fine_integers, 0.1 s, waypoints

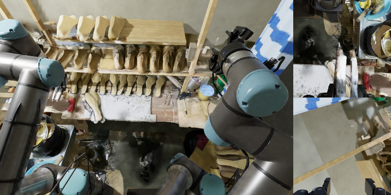R 372 -252 689, 93 -8 -35, -28 47 -84, 59. L 350 387 450, 7 0 -100, 1 100 1, 43. Camera -91 -33 1047, 56 4 -83, 4 -100 -1
37162,-25225,68948,-9850,17554,-7826,5933,35048,38693,44951,168,30685,80,4320

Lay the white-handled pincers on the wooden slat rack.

37102,-25298,69007,-9819,17591,-7847,5945,42622,46677,45395,159,30691,34,283
